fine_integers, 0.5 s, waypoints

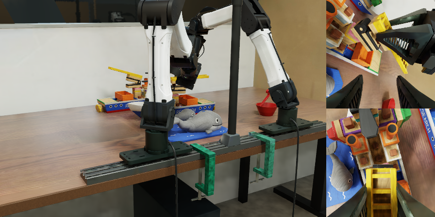R 421 -67 155, 12 43 -90, 96 -27 0, 31. L 324 -55 166, 77 -48 -42, 14 -51 85, 45. Camera -784 651 379, 86 -46 -24, -47 -88 0
42096,-6677,15464,-22452,-17036,-5316,3150,32417,-5498,16644,20077,6706,8632,4495

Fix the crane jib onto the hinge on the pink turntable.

42370,-5979,15850,-22246,-16998,-5699,1900,32426,-5483,16654,20061,6702,8644,4530
